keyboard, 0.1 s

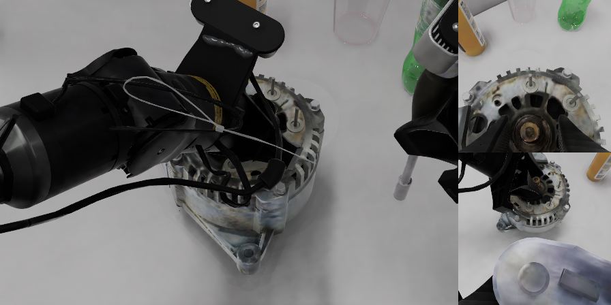R 135 430 298, -50 79 35, 57 -1 82, 25. L 13 551 388, 36 78 51, 82 -1 -57, 38. Camera 703, -1 84 54, 100 1 0

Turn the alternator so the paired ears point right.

R> x25 L> z2
